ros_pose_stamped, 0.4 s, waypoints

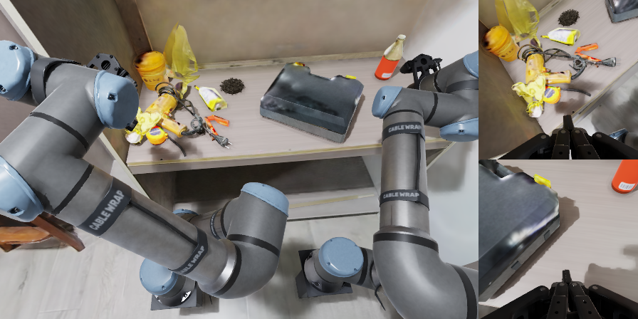R 398 -495 98, 49 9 -87, 15 -99 -2, 0. L 292 279 243, 51 -13 -85, -59 -77 -24, 1. Camera -184 24 708, 57 -2 -82, -7 -100 -3
right_pose: {position: {x: 0.3981, y: -0.4945, z: 0.0984}, orientation: {x: -0.964, y: -0.073, z: -0.254, w: 0.028}}
right_gripper: {position: 0.0000}
left_pose: {position: {x: 0.2921, y: 0.2785, z: 0.2426}, orientation: {x: -0.901, y: 0.336, z: -0.273, w: 0.030}}
left_gripper: {position: 0.0010}

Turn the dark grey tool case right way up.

right_pose: {position: {x: 0.4123, y: -0.4900, z: 0.1088}, orientation: {x: -0.955, y: -0.115, z: -0.270, w: 0.051}}
right_gripper: {position: 0.0005}
left_pose: {position: {x: 0.3269, y: 0.1884, z: 0.2492}, orientation: {x: -0.748, y: 0.597, z: -0.289, w: -0.020}}
left_gripper: {position: 0.0003}
